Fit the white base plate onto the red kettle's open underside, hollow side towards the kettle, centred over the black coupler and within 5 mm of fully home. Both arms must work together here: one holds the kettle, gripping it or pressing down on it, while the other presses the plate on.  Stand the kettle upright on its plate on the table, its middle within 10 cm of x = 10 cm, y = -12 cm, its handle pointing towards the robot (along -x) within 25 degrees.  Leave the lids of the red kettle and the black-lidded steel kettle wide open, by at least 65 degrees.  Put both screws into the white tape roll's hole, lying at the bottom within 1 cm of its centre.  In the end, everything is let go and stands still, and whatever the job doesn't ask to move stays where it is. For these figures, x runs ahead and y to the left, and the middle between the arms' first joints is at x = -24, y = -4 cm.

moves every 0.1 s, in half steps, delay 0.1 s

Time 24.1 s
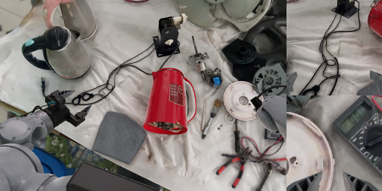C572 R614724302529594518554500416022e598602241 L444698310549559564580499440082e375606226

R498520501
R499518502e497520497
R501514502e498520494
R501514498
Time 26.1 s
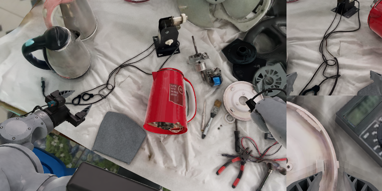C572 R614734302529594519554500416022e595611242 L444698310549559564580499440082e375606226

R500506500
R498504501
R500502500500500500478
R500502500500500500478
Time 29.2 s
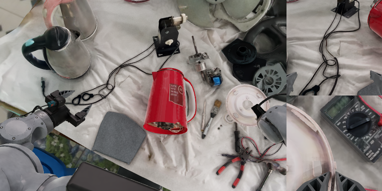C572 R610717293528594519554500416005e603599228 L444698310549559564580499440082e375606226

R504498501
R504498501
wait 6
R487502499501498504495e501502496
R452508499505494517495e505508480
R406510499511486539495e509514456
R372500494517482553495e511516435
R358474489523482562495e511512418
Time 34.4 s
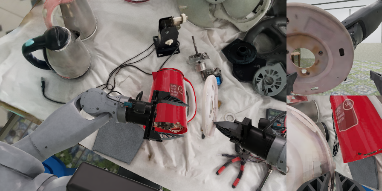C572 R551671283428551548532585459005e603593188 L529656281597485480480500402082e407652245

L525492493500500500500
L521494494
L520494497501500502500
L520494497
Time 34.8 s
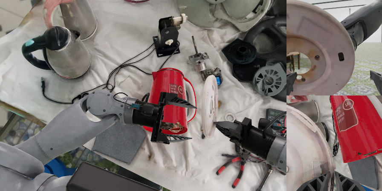C572 R551671283428551548532585459005e603593188 L534655279597486480480500402082e410654245

L517492495
L515494496
L514496498
L510496499
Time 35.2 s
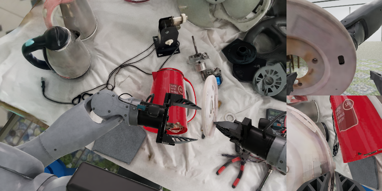C572 R551671283428551548532585459005e603593188 L537654278597486480480500402082e412655246

L508498500
L510498499
L510498499
L510498499
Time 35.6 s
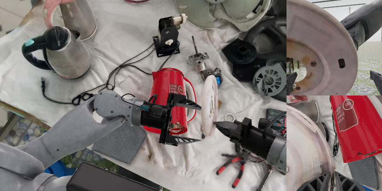C572 R551671283428551548532585459005e603593188 L539654278597486480480500402082e413655246

L510498499
L508498500
L506498500
L508500500
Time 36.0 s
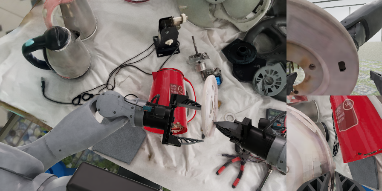C572 R551671283428551548532585459005e603593188 L541653277597486480480500402082e414656246

L510498499
L510498499
L511498501
L509500502
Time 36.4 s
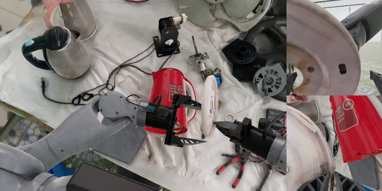C572 R551671283428551548532585459005e603593188 L542653277597486480480500402082e416656246

L504500501500500500460
L501500502500500500460
L501500502500498500460
L500500500500498500460
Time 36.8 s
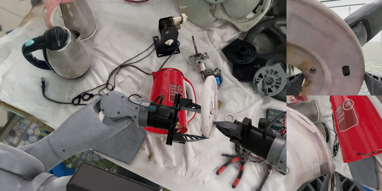C572 R551671283428551548532585459005e603593188 L543653277597486480480500402064e416657246

L500500500500500500460
L500500500500500500460
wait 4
R500500500498500501539
R500500500498500501539
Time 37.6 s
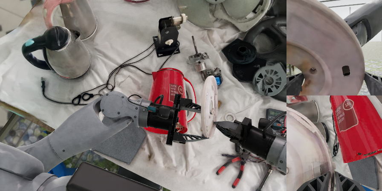C572 R551670283428550548532585458010e603593188 L543653277597486480480500402064e416657246

R500500500500500500529
R500500500502500499509
hold
hold
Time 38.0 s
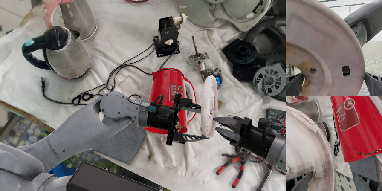C572 R550670283428550548532585459043e603593188 L543653277597486480480500402064e416656246

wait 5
L489506507499494502490e488496493
L464520520496480507490e459482472
L430534532495466512490e425462452
L407540532494460516490e405444443
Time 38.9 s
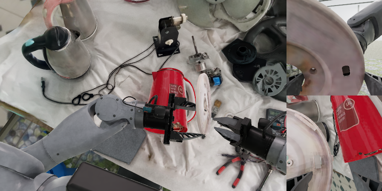C572 R550670283428550548532585459043e603593188 L539655281599489491491498400064e411654243

L404534522495462518490e405432447
L418520510496470516490e421432462
L446510498498482509490e450452476
L476504496499494504490e479478491
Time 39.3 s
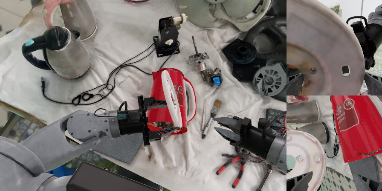C572 R550670283428550548532585459043e603593188 L522661286599499517516495402064e395643234

L495502497
hold
hold
hold
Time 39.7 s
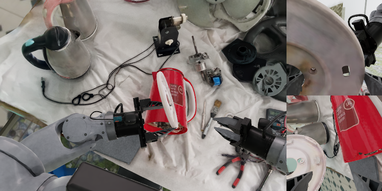C572 R550670283428550548532585459043e603593188 L520661285598500518518494402064e393640232

L490512515500492500490e501500487
L458552549495468505490e506496455
L406604580490440515490e513486413
L352642574486424525490e518470385
L315654545486422531490e521458380
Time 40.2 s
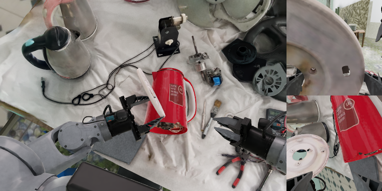C572 R550670283428550548532585459043e603593188 L507675297588508546547494412064e395638222

L316636509486434531490e522452399
L368588489489458522490e517464433
L441536489494484510490e509482471
L485508498
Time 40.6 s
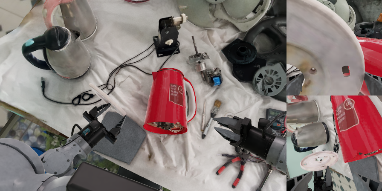C572 R550670283428550548532585459043e603593188 L477697300562526574577500436064e398631205

hold
hold
hold
R501506502498498501500e502504506
R498522509498494499500e506514521
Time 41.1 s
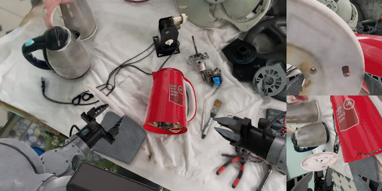C572 R550671283428550548532585459043e604593189 L476697300561526575578500437064e398631204

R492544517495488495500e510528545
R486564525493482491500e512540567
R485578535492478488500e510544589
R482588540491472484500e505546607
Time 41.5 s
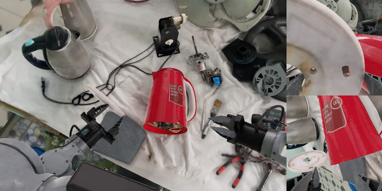C572 R550681285427556539540581458043e605599198 L476697300561526575578500437064e398631204

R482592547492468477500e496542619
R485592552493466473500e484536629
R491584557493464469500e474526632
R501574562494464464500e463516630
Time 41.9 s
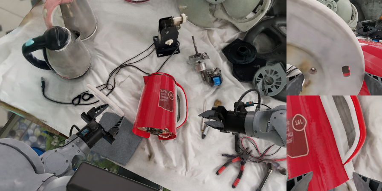C572 R549701293432571519562570464043e603606221 L476697300561526575578500437064e398631204

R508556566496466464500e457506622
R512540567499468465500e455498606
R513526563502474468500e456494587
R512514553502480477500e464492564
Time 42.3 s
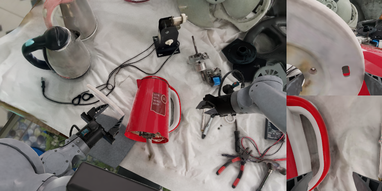C572 R552713305449586503584550478043e596608242 L476697300561526575578500437064e398631204

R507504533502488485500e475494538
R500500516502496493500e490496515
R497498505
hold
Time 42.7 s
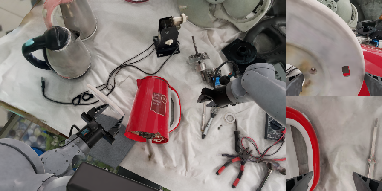C572 R554714310458591501589542484043e591607250 L476697300561526575578500437064e398631204

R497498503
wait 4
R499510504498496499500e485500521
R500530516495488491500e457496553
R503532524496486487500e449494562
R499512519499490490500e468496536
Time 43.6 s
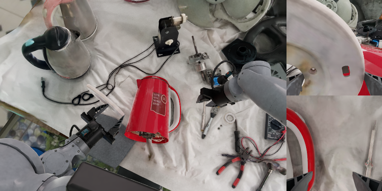C572 R554718312461592497591539487043e588606255 L476697300561526575578500437064e398631204

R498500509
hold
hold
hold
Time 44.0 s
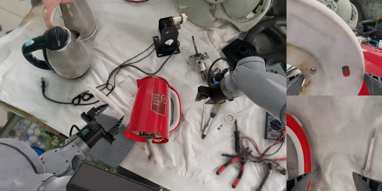C572 R554719313464593496593536490043e585606258 L476697300561526575578500437064e398631204

hold
R491504496502500499500e503500497
R464510483502502501500e509502489
R436512462502506501500e517502481
R421508445500508500500e521502478
R426500442496506501500e519502478
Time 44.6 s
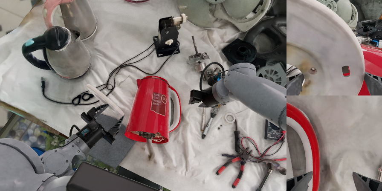C572 R546721309465594499593535488043e586606256 L476697300561526575578500437064e398631204

R449496458497504503500e512502484
R480498481e506500492
R496500495
hold
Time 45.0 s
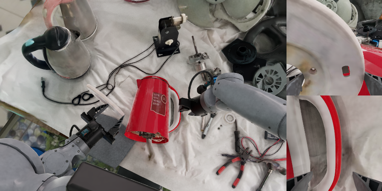C572 R537720303464593498592535486043e588606254 L476697300561526575578500437064e398631204

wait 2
R498512499
R493522498
R491528496
R489524497
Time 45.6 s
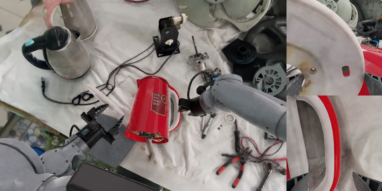C572 R537723303464593499592535485043e587608254 L476697300561526575578500437064e398631204

R491522498
R491520498500498500500
R493520498
R493518496
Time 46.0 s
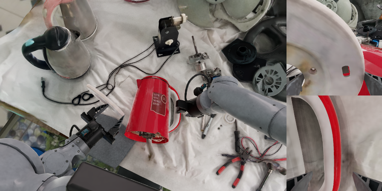C572 R535727303464593499592535485043e585611256 L476697300561526575578500437064e398631204

R495512497
R493510498498498501488
R494512500498498501488
R495512497500498500494
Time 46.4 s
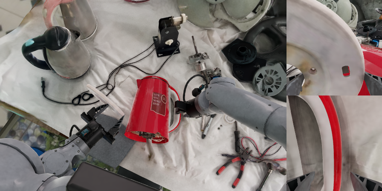C572 R534729303464593498592535486035e584612256 L476697300561526575578500437064e398631204

R495512495
R495510497
R495510497
R498508499
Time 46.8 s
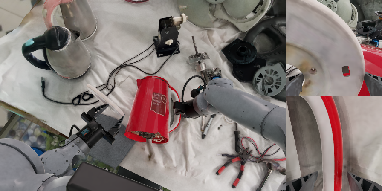C572 R533731303464593498593535486032e583614257 L476697300561526575578500437064e398631204

R497508497
R498508499
R496508499
R496506499
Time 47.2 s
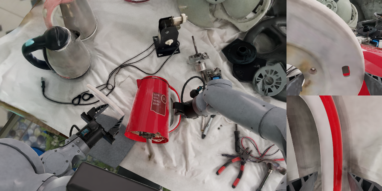C572 R533732303464593498593535486032e582615257 L476697300561526575578500437064e398631204

R495506497
R498506499
R498506499
R498508499
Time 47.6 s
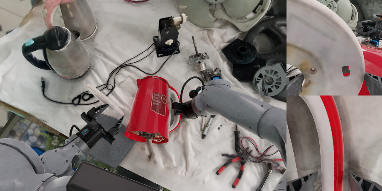C572 R533733303464593498593535486032e581615257 L476697300561526575578500437064e398631204

R497508497
R497508497
R498506499
R498502499500500500468
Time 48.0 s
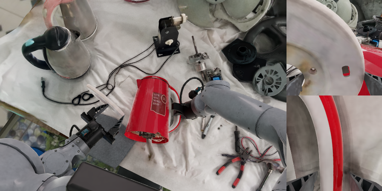C572 R532734303464593498593535486032e581616258 L476697300561526575578500437064e398631204

R498502499500500500468
R499502498499500498477
R499502498499500498477
R499502498500500500477
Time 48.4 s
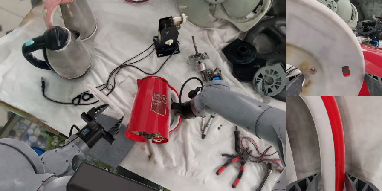C572 R532734303464593498593535486023e581616258 L476697300561526575578500437064e398631204

hold
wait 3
R506492498
R513480501
R518472503
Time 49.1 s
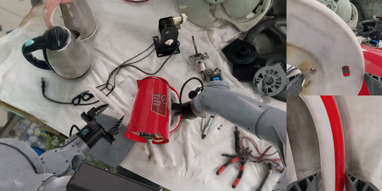C572 R533734302464593498593535486023e581616257 L476697300561526575578500437064e398631204

R517468510
R515468508
R515468508
R517468508
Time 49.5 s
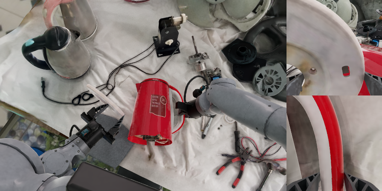C572 R536729302465593498593535486023e584612256 L476697300561526575578500437064e398631204

R512478507
R513480511
R514478515
R519476517
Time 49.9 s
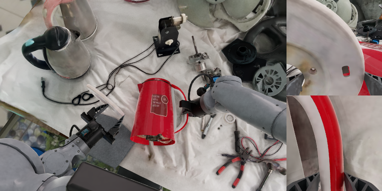C572 R539726303465594497593534486023e586609255 L476697300561526575578500437064e398631204

R522476519
R522476519
R522476519
R522476519
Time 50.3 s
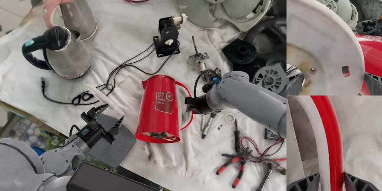C572 R544723305465594497593534486023e588607254 L476697300561526575578500437064e398631204

R515478517504516505490
R509482516508530508490
R508484512509534510490
R507486509507534511490
